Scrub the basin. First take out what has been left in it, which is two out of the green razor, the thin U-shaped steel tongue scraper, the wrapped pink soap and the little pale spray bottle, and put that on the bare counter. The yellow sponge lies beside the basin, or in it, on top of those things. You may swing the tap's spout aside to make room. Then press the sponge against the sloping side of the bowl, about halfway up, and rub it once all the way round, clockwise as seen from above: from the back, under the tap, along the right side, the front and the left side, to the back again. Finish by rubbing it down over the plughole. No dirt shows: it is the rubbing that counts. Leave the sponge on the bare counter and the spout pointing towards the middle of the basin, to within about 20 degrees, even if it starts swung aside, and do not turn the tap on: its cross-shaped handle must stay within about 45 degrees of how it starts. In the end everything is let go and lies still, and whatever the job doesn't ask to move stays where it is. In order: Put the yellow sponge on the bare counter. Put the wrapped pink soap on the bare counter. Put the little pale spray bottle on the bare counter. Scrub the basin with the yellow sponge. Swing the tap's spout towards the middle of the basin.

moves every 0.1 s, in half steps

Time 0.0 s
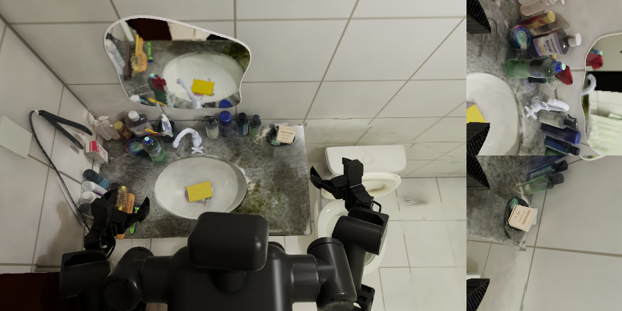C571 R577774340478559578596500528106e574762219 L412774313521557579597498476105e420734182

L519518508496494502500
L536538518493488505500
L558542526493490505500e472514519
L564544525494490503500e463520528
L566546523492490503500
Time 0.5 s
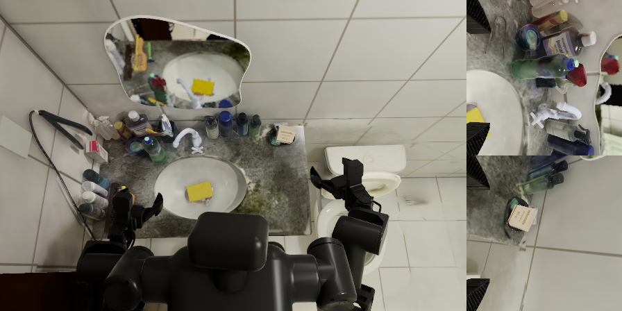C571 R577774340478559578596500528106e574762219 L420784317508563577599503488105e417738187

L545528515496496502500
L544522519498496502500e484530533
L542538521493488505500e491544545
L562548525490488503500
L544528519496494500500
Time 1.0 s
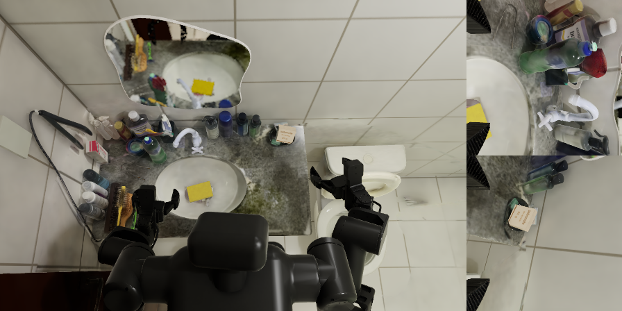C571 R577774340478559578596500528106e574762219 L430793321498568574600506496105e417749197

L544526521496494500500e508534539
L542544521491488505500e519544550
L559548527491490505500
L542528519496494502500
L542530517494496501500
